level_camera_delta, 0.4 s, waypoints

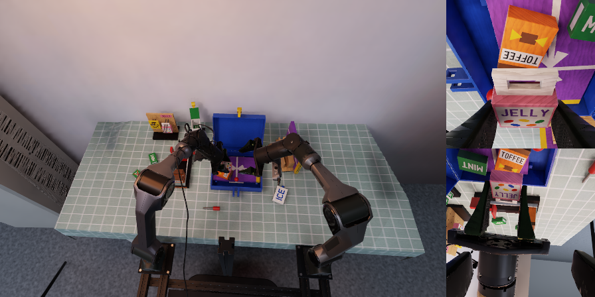R 56 841 434, -74 67 10, -4 10 -99, 78. L -7 947 469, 50 86 -8, 13 1 99, 42. Camera 1053, -2 86 50, 100 2 0

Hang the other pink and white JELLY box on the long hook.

R500500499500500500495 L495500502501499500495
